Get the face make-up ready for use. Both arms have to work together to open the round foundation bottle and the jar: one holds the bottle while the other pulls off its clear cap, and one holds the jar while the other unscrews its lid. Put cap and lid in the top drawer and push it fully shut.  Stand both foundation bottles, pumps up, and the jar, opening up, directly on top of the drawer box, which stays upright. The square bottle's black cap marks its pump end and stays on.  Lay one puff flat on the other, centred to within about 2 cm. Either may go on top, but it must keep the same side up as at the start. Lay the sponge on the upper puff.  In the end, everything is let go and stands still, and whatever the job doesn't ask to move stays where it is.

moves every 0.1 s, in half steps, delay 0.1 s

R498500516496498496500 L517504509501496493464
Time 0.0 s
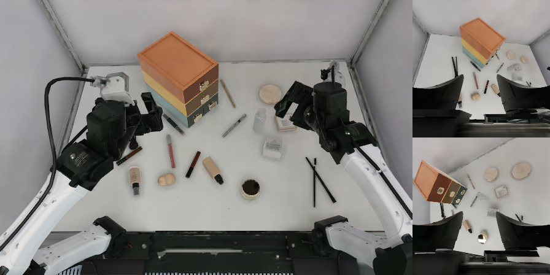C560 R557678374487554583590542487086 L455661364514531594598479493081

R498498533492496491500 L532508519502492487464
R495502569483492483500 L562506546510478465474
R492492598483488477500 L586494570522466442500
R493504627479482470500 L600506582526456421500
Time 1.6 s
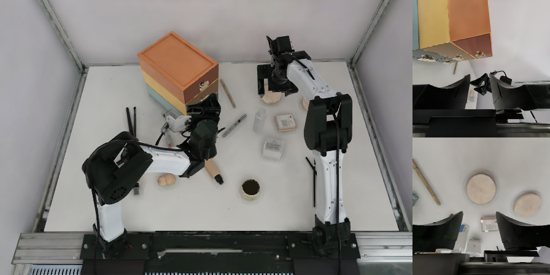C560 R559725425498590543600500505086 L500696397486505599515401507050

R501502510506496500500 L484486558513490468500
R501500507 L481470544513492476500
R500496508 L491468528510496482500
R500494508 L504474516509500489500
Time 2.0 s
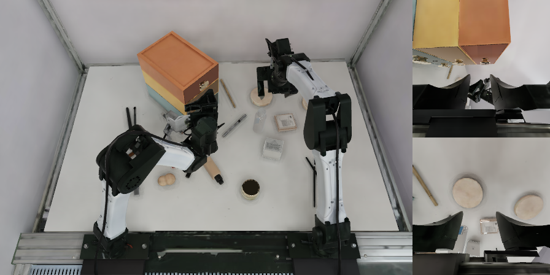C560 R559726425498590543600500505086 L497696403481502598505400503050

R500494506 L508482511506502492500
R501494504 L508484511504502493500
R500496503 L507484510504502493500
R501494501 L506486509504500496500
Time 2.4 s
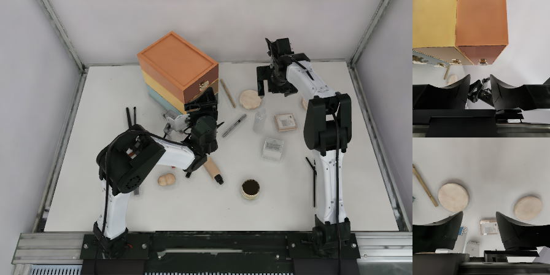C560 R559726426497590544600500506086 L498695404482501598502400502050

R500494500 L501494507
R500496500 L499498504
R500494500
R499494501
